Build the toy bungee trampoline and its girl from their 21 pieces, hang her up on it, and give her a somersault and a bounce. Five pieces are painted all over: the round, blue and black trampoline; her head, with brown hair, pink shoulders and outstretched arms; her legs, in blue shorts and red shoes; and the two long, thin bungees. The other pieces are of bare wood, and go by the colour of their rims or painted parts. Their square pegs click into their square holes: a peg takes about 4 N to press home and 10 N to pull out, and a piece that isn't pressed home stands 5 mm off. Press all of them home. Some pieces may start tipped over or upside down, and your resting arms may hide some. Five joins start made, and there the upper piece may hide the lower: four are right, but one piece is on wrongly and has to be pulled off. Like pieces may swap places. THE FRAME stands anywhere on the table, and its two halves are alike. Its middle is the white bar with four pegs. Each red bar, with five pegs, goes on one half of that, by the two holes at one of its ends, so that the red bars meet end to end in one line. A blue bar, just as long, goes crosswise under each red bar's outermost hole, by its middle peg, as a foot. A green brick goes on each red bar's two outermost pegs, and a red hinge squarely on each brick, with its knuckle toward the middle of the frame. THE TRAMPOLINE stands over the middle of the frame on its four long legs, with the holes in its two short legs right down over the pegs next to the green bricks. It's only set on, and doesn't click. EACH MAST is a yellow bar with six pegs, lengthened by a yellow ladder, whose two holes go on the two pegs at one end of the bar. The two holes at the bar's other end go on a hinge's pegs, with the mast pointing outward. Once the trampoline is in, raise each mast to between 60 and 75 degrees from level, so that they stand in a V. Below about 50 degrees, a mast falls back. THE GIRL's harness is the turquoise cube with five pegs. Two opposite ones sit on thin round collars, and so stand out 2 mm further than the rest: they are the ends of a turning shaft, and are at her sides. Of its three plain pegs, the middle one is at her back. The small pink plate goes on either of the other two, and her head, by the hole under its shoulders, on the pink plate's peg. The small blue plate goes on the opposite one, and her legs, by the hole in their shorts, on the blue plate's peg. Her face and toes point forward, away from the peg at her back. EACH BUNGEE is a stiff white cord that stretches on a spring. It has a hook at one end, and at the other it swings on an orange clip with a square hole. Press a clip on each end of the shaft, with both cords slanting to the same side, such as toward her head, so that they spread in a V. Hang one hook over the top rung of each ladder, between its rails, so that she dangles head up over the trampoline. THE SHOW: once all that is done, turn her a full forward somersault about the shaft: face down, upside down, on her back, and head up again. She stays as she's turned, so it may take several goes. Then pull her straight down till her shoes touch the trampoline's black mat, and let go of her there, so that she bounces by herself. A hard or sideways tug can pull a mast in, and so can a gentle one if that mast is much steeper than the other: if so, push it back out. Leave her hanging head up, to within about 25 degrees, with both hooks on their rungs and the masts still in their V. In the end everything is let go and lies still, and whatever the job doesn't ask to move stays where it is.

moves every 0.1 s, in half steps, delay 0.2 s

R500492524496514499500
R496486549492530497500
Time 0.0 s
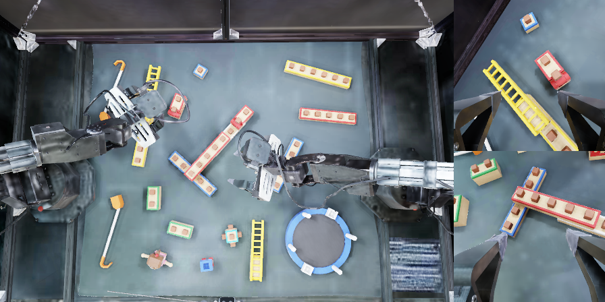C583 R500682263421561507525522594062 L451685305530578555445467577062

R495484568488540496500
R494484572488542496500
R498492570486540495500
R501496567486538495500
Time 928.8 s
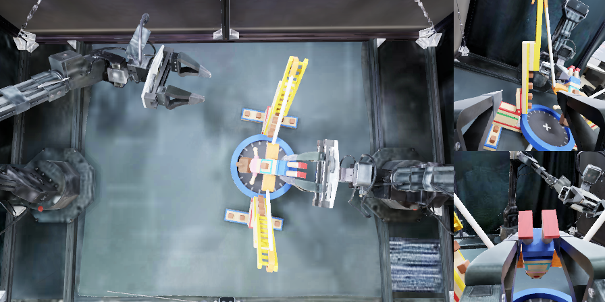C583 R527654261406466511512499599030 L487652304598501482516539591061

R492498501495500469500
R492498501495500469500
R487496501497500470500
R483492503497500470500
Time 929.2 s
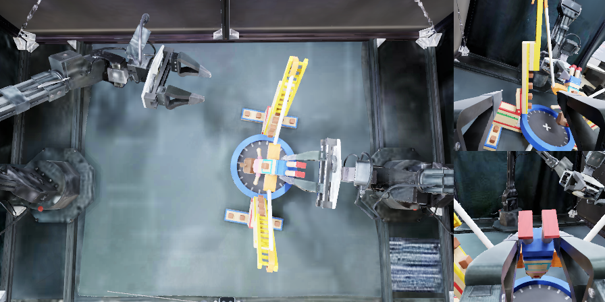C583 R526654261403481512512499599030 L487652304598501482516539591061

R482490501495500469500
R482488501496500468500
R480488503496500465500
R479488505494500464500
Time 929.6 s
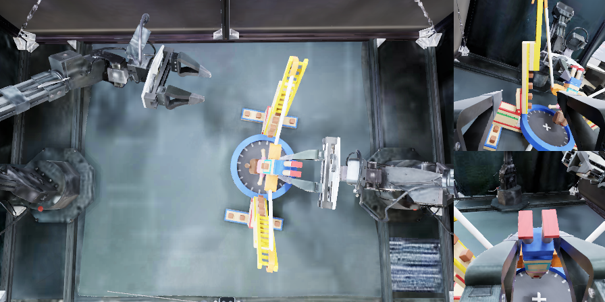C583 R525655261401500512512499599030 L487652304598501482516539591061

R479488505494502461500
R478486506494502461500
R478488504494502461500
R478486504494502461500
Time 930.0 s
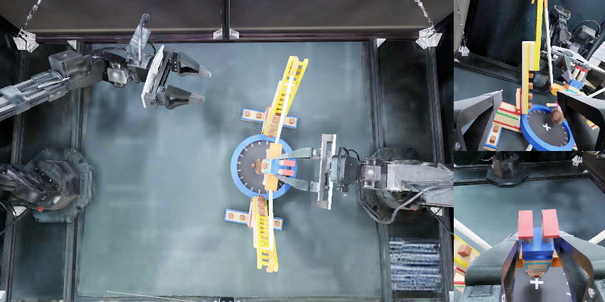C583 R522655262405527512512498599030 L487652304598501482516539591061

R477490508495504459500
R477492511501502458500
R477492508498500459500
R478492504495502459500
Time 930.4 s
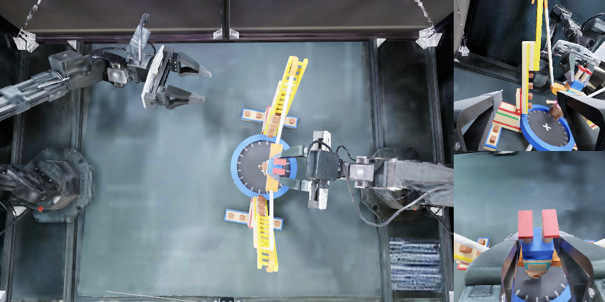C583 R520655262415552511513499599030 L487652304598501482516539591061

R476492505494502461500
R476492505494502461500
R478492504494502461500
R479496505494502461500
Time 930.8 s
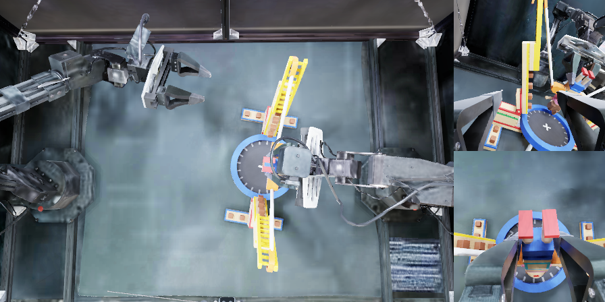C583 R518656263432572510513498599030 L487652304598501482516539591061

R478496506494502461500
R479496505495500462500
R481498506497500460500
R483498507497502460500
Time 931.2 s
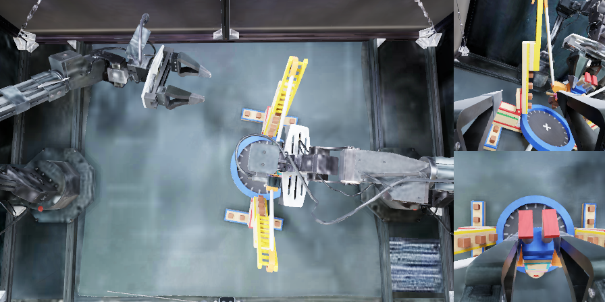C583 R516658263453588507513499599030 L487652304598501482516539591061

R483498507494502461500
R483500507494502461500
R484498508495500462500
R487500508495500462500
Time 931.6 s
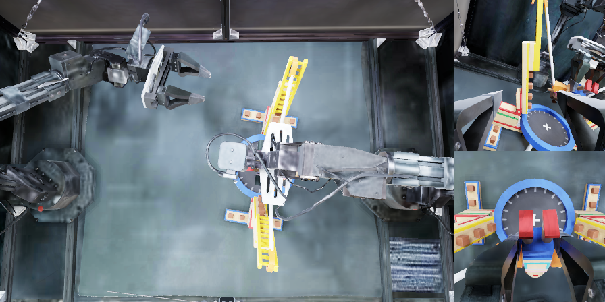C583 R514660263478597505513498599030 L487652304598501482516539591061

R487500508495502462500
R490500507495502462500
R490500507495502462500
R493496507498502476500
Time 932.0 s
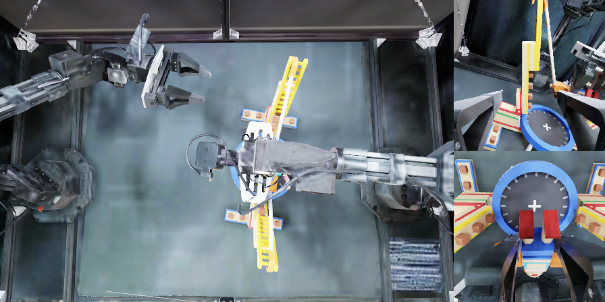C583 R513662263504600501512498599030 L487652304598501482516539591061

R493490507499502492500
R494488508
R495488506
R494488508500502503528
